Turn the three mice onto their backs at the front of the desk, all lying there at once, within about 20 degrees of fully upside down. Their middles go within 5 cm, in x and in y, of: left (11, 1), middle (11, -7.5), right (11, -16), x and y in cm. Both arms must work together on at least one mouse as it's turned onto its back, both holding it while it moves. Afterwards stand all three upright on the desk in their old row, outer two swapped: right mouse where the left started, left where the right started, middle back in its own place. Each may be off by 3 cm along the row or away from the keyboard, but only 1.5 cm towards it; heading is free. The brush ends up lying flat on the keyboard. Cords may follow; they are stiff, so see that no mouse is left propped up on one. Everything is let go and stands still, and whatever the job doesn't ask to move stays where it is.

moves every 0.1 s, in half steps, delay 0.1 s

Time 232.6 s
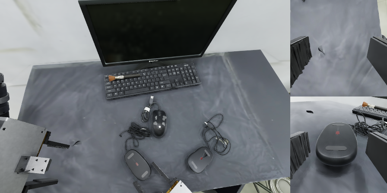C565 R502630241435528571572489569072e523557146 L446602248524597497489500401072e403579293

R485516514
R489512511
R492508508
R495504503
R498500501
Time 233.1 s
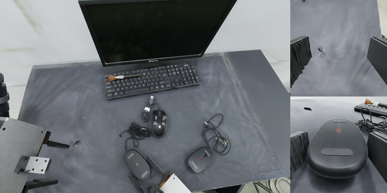C565 R499633244435528571571490569072e521560149 L446602248524597497489500401072e403579293

hold
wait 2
R500500500500500500495
R500500500500500500495
R500500500500500500493
R500500500500500500493
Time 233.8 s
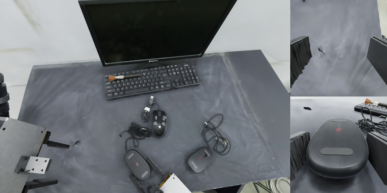C565 R499633244435528571571490569065e521560149 L446602248524597497489500401072e403579293

R500500500500500500493
R500500500500500500493
R500500500500500500493
R500500500500500500495
R500500500500500500506
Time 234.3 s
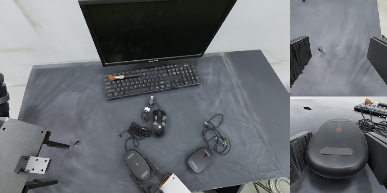C565 R499633244435528571571490569061e521559148 L446602248524597497489500401072e403579293

R500480500503500497500
R502460501505498497500
R505432505511498489500
R508412506518498483500
R515392509526496474500
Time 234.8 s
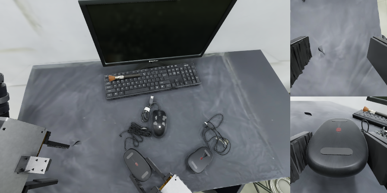C565 R500620245436527572569479569061e525549144 L446602248524597497489500401072e403579293

R516380512531496469500
R516374512533496467500
R516374512534496464500
R524384521539500459500
R532396529541504452500
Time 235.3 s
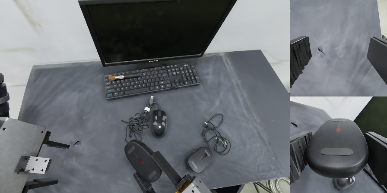C565 R505588249443523579552436556061e530530134 L446602248524597497489500401072e403579293

R548416539544510439500
R560434548547514428500
R569448556543520418500
R574460561540524411500
R575470563531524405500
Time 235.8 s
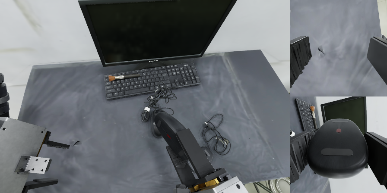C565 R520572261469520593500402521061e531526129 L446602248524597497489500401072e403579293

R577480564522526403500
R578498562511526400500
R575506565504528400500
R568516563493526403500
R568528561486526407500
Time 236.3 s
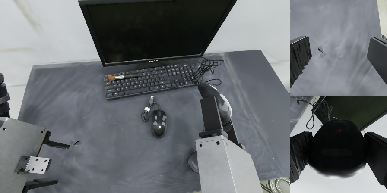C565 R542571278513517598421443520061e529534137 L446602248524597497489500401072e403579293

R553540552482520424500
R540556543480516441500
R522580527484510465500
R506600513490504486500
R494608502491502496500
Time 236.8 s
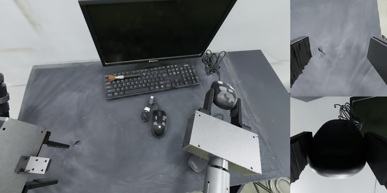C565 R555585289537516591407498538061e520542155 L446602248524597497489500401072e403579293

R481612492490500503500
R475602490483500507500
R467596486476500511500
R467576486472498512500
R469568485468500513500
